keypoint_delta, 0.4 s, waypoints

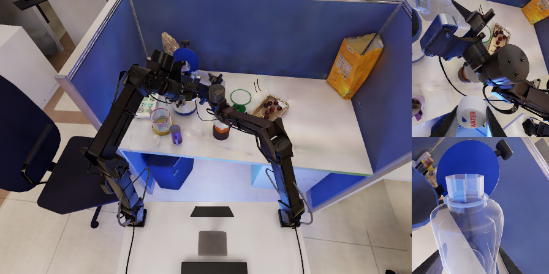R -7 691 729, -26 9 96, 55 -81 22, 55. L -60 584 533, 56 73 39, 83 -44 -35, 31. Camera 916, -1 85 52, 100 1 0

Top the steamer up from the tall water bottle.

R570486427448472470438508483 L511499508489506505510494495
